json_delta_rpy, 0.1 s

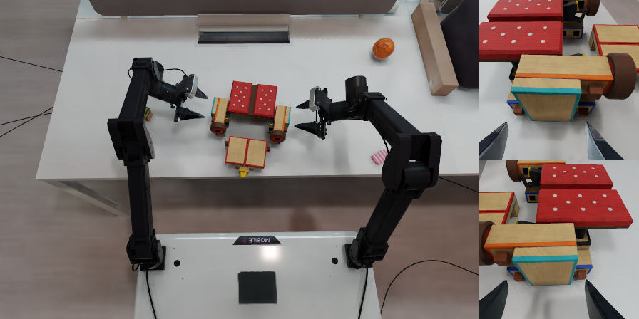R 424 -150 92, 15 85 -50, 98 -18 0, 72. L 471 169 79, -10 -86 -51, -99 11 0, 71. Camera -42 57 907, 36 -1 -93, -1 -100 1

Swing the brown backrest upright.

{"right": {"position": {"x": 2.0, "y": 0.2, "z": 3.5}, "rotation": {"roll": 0.5, "pitch": 0.8, "yaw": -1.1}, "grip": 0.80}, "left": {"position": {"x": 0.7, "y": -1.8, "z": 9.1}, "rotation": {"roll": 0.2, "pitch": -0.9, "yaw": 0.9}}}
